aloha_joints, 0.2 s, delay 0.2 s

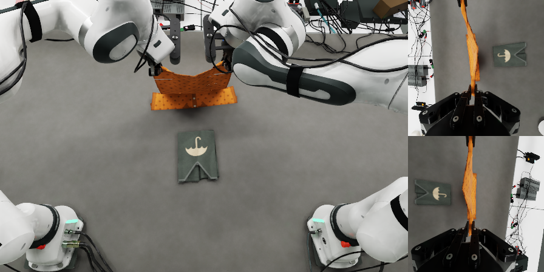R joints 41 7 1 -104 -9 126 -49, 500 -89 361, 27 10 -96, 95 9 28, 11. L joints -40 1 -2 -110 7 123 44, 477 132 354, 20 -6 -98, -98 -3 -20, 12. Camera -49 4 1023, 39 -3 -92, -1 -100 3
[-0.690, 0.019, -0.026, -1.924, 0.115, 2.140, 0.776, 0.13, 0.718, 0.121, 0.014, -1.821, -0.151, 2.201, -0.847, 0.13]

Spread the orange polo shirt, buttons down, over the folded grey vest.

[-0.711, -0.047, -0.054, -2.085, 0.096, 2.223, 0.701, 0.00, 0.737, 0.020, 0.031, -2.028, -0.110, 2.261, -0.788, 0.00]
